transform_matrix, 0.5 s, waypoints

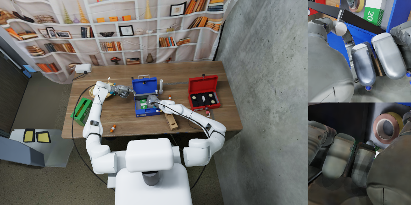R 535 -49 79, 54 -29 -79, -59 -80 -11, 62, tips -62 -124 238, -61 -197 237, -27 -142 136, -6 -143 132, 16 -145 129. L 587 94 171, -41 -89 -20, 42 1 -91, 16, tips -46 156 224, -45 182 225, -21 153 127, 0 156 123, 20 157 118. Camera -143 -14 1345, 47 -3 -88, -8 -100 -1
right matrix: 0.601 -0.592 0.537 0.535 -0.526 -0.799 -0.292 -0.049 0.601 -0.107 -0.792 0.079; gripper: 0.062; thumb: -0.062 -0.124 0.238; index: -0.061 -0.197 0.237; middle: -0.027 -0.142 0.136; ring: -0.006 -0.143 0.132; little: 0.016 -0.145 0.129
left matrix: -0.809 0.419 -0.412 0.587 0.459 0.013 -0.888 0.094 -0.367 -0.908 -0.203 0.171; gripper: 0.016; thumb: -0.046 0.156 0.224; index: -0.045 0.182 0.225; middle: -0.021 0.153 0.127; ring: 0.000 0.156 0.123; little: 0.020 0.157 0.118

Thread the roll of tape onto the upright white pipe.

right matrix: 0.603 -0.593 0.534 0.544 -0.526 -0.798 -0.293 -0.047 0.600 -0.105 -0.793 0.060; gripper: 0.065; middle: -0.027 -0.142 0.137
left matrix: -0.809 0.420 -0.411 0.587 0.458 0.014 -0.889 0.094 -0.368 -0.907 -0.204 0.171; gripper: 0.000; index: -0.045 0.181 0.225
